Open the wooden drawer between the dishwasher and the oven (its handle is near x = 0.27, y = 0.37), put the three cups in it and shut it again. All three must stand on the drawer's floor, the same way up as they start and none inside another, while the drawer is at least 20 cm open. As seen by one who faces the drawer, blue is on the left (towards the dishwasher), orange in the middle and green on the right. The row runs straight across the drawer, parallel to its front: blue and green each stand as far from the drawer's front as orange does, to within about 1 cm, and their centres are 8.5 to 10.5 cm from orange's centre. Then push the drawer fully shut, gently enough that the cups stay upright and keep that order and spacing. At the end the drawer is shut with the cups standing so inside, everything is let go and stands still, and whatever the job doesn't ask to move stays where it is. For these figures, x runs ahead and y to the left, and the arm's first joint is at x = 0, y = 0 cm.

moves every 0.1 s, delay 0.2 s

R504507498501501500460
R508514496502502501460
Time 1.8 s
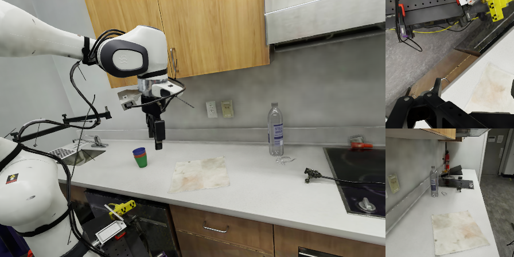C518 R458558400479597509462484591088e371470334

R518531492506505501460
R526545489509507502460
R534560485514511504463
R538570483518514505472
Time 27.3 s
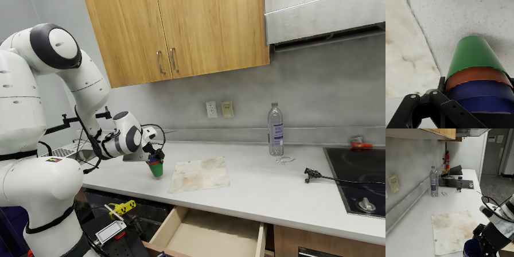C518 R433614476514590541405501530079e403474385

R506507481501503500490
R503509488
R502509494
R501509497
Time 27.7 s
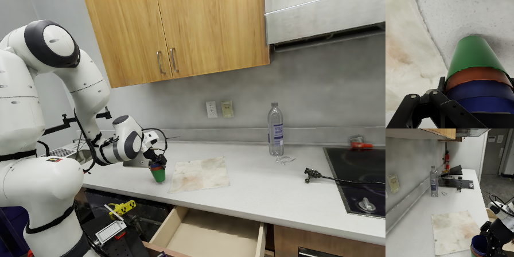C518 R436616468515590541406500535079e403473384

R501505498
R501502499
hold
R502498500
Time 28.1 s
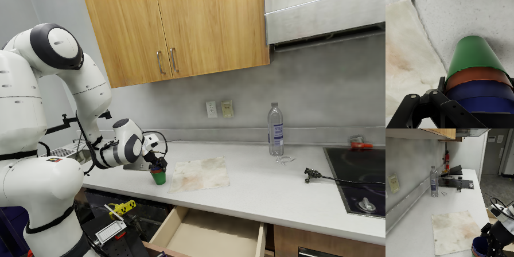C518 R436619466515590541406500535079e404475386

R502498500
R502498500
R502498500
R502498500
R501498500
hold
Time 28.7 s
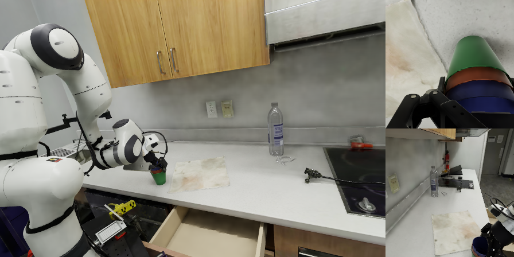C518 R437619466515590541407500536079e404475387

R499499500
R498499499
R498499499
R498499499
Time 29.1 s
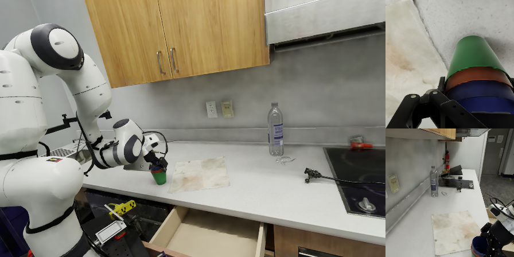C518 R437619467516590541407500536079e404475387

R499499499
hold
hold
hold
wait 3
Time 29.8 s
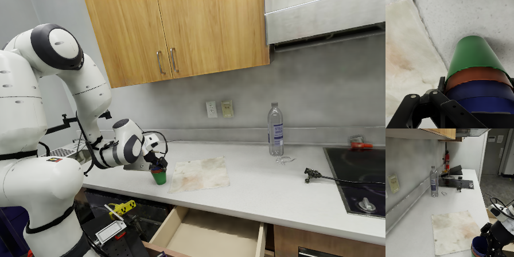C518 R437619467516590541407500536079e404475387

hold
hold
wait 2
R500498499500500500514
R500498500500500500510
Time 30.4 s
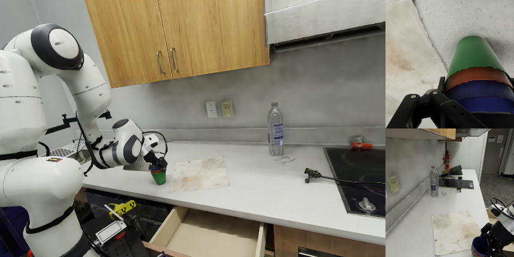C518 R436619466516590541406500535079e404475387

R500498500500500500510
R500499500500500500505
hold
hold
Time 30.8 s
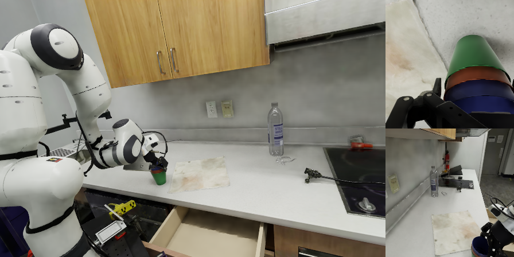C518 R437619467516590541406500535088e404475386

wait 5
R499495498493500503500
R499490497487500505500
R501483498481500507500
R505477500477501508500
R506478499476501507500
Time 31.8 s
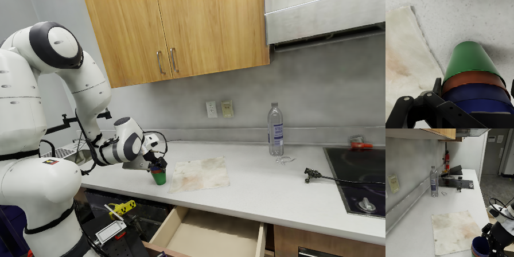C518 R435619465512593534406499535088e405473383

R502480501478500508500
R499487503482500507500
R498492503485500506500
R499496503489500505500
